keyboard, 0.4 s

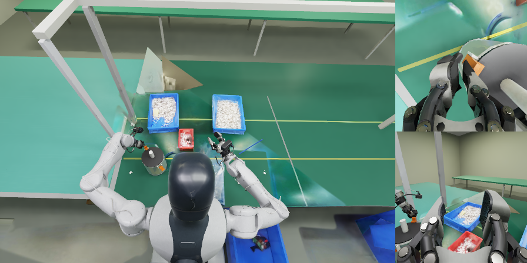R 113 943 589, -61 -38 69, 75 0 66, 54. L -383 1202 654, 27 90 33, 94 -18 -29, 0. Camera 1408, 2 84 55, 100 -2 0

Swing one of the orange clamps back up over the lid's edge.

L> a1 r1 s1
